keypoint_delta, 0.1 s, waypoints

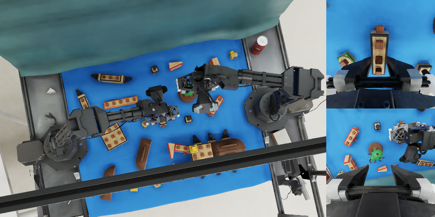R 112 1134 321, -11 99 3, -99 -11 -13, 54. L -12 1382 244, -1 100 -1, 97 1 25, 31. Camera 1399, 0 98 21, 100 0 0

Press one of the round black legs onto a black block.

R429539571516496515512506488 L501498501470499492531500507
